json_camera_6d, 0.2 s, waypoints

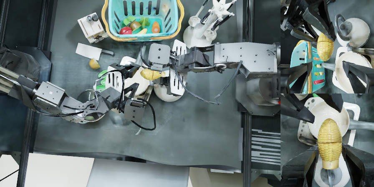R 50 -59 574, -59 9 80, 11 -97 19, 33. L -11 -54 565, 63 -44 64, -8 78 62, 61. Camera 724, 1 -11 -99
{"right": {"position": [0.050, -0.059, 0.574], "rotation": [-0.801, -0.202, -0.564, 0.109, -0.975, 0.195], "gripper": 0.033}, "left": {"position": [-0.011, -0.054, 0.565], "rotation": [0.774, 0.440, -0.456, -0.083, 0.784, 0.616], "gripper": 0.061}}

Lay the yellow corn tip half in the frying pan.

{"right": {"position": [0.051, -0.059, 0.575], "rotation": [-0.801, -0.203, -0.563, 0.109, -0.975, 0.195], "gripper": 0.000}, "left": {"position": [0.003, -0.057, 0.566], "rotation": [0.773, 0.438, -0.459, -0.078, 0.784, 0.616], "gripper": 0.062}}
